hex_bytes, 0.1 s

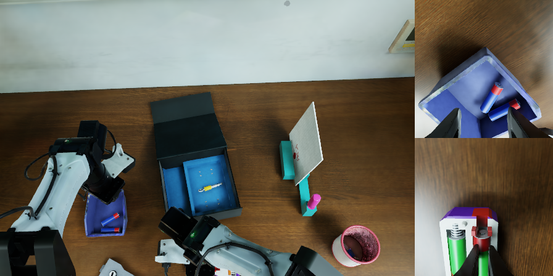R -38 905 135, -10 99 -2, -1 2 100, 8. L -266 843 289, 0 100 -2, 85 -1 -52, 34. Camera 941, -1 88 47, 100 1 0

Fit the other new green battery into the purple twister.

80B8127E87F680F805EF17E18177F88117ED7B4A10
